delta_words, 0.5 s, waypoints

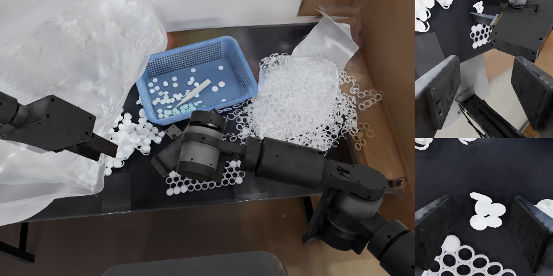R -63 845 367, -21 95 23, 74 0 67, 46. L -197 679 299, 62 78 -3, 77 -62 -12, 42. Camera 868, 0 90 43, 100 0 0

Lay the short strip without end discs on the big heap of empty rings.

R right 2 down 7 away 2 tipaway 0 close 45 L right 0 tipaway 0 close 1
